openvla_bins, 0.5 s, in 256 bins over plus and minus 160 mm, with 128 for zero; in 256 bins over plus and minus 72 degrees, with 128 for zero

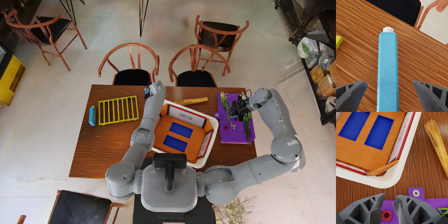R 357 11 1180, -48 30 82, 11 -91 40, 16. L -117 -122 1453, -23 2 97, 86 -47 22, 53. Camera 1305, -2 -47 -89

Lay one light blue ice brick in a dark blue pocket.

128 128 128 128 128 128 51 123 130 151 128 128 127 46
